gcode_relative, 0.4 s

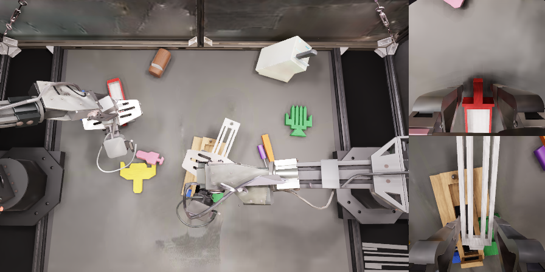R 51 -42 80, 11 -4 -99, -36 -93 0, 41. L 182 222 13, 1 -1 -100, -27 96 -1, 37. Camera -3 0 769, 18 -2 -98, 0 -100 2

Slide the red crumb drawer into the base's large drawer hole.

T1 G91 G1 X-18.3 Y13.8 Z-28.6 A-1.0 B-0.5 C5.7 S0.0
T2 G91 G1 X0.0 Y-0.2 Z-0.4 A0.0 B0.0 C0.0 S36.2
